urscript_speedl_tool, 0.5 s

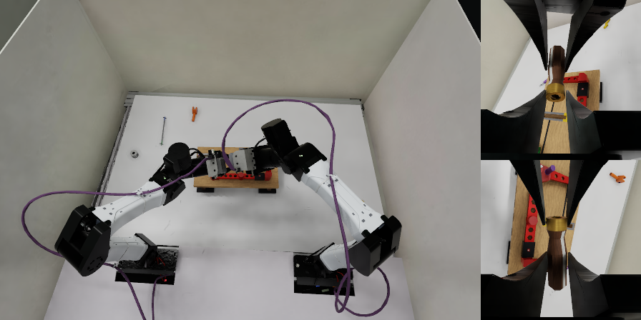R 39 746 400, -64 71 29, -16 -50 85, 25. L -11 748 393, 97 7 22, 17 42 -89, 25. Camera 984, 0 88 47, 100 0 0

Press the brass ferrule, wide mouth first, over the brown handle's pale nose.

speedl(in_tool([-0.016, -0.003, -0.006, 0.00, -0.06, 0.03]), a=5) # right
rq_move(213) # right
speedl(in_tool([-0.002, -0.002, -0.002, 0.01, -0.01, 0.00]), a=5) # left
rq_move(142) # left
